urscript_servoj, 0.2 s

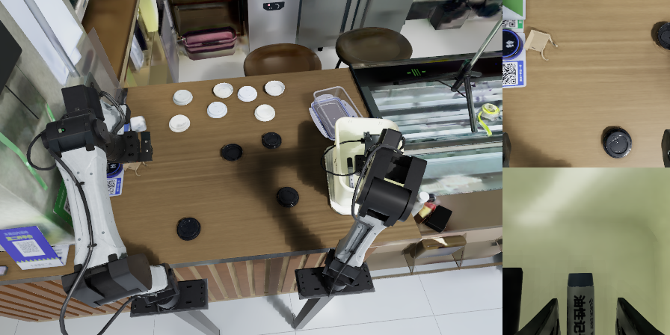R joints -32 101 51 -8 -8 -21, 356 -421 23, 52 -15 -84, -16 -98 8, 39. L joints 12 76 98 -83 7 10, 278 268 311, 50 -2 -87, 0 -100 2, 98. Camera -189 -4 902, 55 -3 -83, -9 -100 -3
servoj([-0.5502, 1.7694, 0.8980, -0.1424, -0.1468, -0.3715]) # right
rq_move(154) # right
servoj([0.2094, 1.3316, 1.7149, -1.4438, 0.1247, 0.1776]) # left
rq_move(0) # left

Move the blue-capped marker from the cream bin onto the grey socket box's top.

servoj([-0.5359, 1.7975, 0.8913, -0.1551, -0.1299, -0.3553]) # right
rq_move(242) # right
